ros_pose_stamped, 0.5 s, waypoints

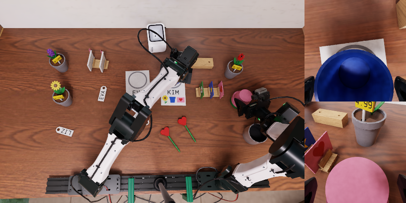R 346 -392 69, 85 31 -43, 34 -94 -1, 91. L 461 -85 67, 40 -7 -91, -18 -98 0, 91. Camera 32 51 926, 33 -3 -94, -2 -100 3
right_pose: {position: {x: 0.3460, y: -0.3916, z: 0.0687}, orientation: {x: -0.833, y: -0.146, z: -0.524, w: 0.097}}
right_gripper: {position: 0.0909}
left_pose: {position: {x: 0.4609, y: -0.0846, z: 0.0668}, orientation: {x: 0.974, y: -0.087, z: 0.208, w: 0.019}}
left_gripper: {position: 0.0908}

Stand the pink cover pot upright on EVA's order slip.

right_pose: {position: {x: 0.3466, y: -0.3923, z: 0.0688}, orientation: {x: -0.831, y: -0.146, z: -0.527, w: 0.097}}
right_gripper: {position: 0.0490}
left_pose: {position: {x: 0.4602, y: -0.0849, z: 0.0658}, orientation: {x: 0.974, y: -0.087, z: 0.207, w: 0.021}}
left_gripper: {position: 0.0918}
